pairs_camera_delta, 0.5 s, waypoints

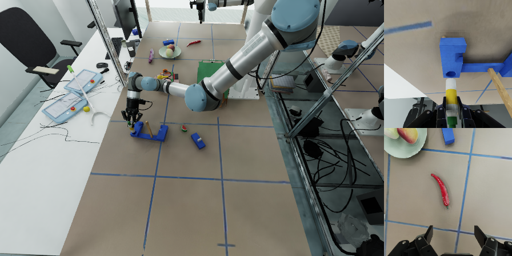R 85 -1085 1708, 6 59 81, -9 -80 59, 88. L -389 -17 1067, -15 97 19, 98 17 -11, 26. Camera 996, 1 -56 -83

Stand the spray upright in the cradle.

L: position x=+1 y=+4 z=+7 rotation rx=-0.2 ry=+0.2 rz=+0.1 grip=-26
